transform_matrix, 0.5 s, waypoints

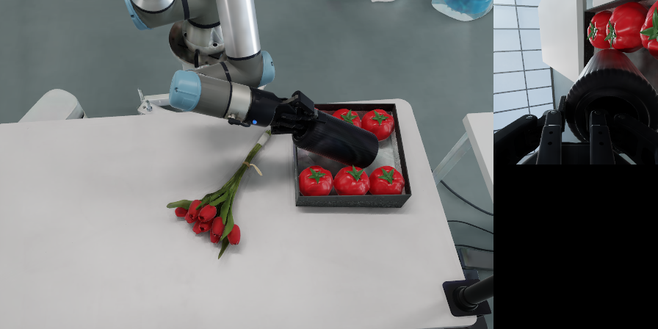R 280 422 179, -39 85 -35, 14 -32 -94, 24. Camera 834 496 973, -44 -19 -88, -41 91 1
matrix: 0.912 0.139 -0.386 0.280 0.410 -0.323 0.853 0.422 -0.006 -0.936 -0.351 0.179; gripper: 0.024

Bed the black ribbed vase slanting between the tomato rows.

matrix: 0.911 0.110 -0.398 0.284 0.413 -0.267 0.871 0.412 -0.010 -0.957 -0.288 0.166; gripper: 0.000
